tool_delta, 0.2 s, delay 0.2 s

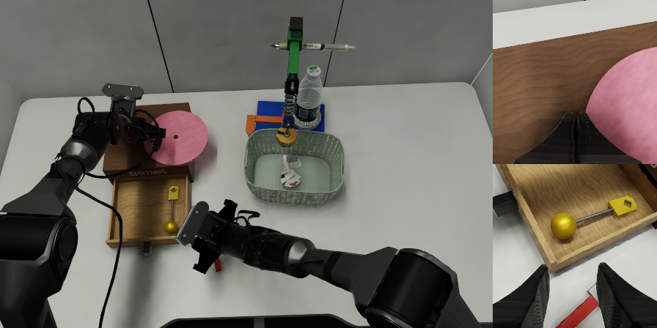R -123 809 291, -60 70 39, 41 -14 90, 31. L -257 782 521, 6 84 53, 99 1 -13, 0. Camera 880, -3 88 48, 100 3 0

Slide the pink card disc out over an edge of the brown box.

R525517493492517483501 L504508491499500499500
